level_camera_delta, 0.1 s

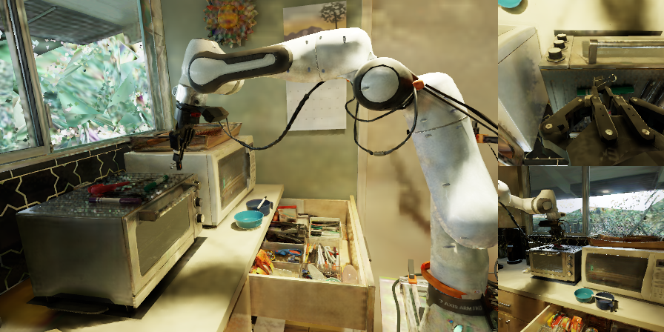R -227 169 916, -33 94 9, -24 0 -97, 16. Camera 503, -1 22 97, 100 5 0

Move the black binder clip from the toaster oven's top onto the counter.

R496493503500500501484
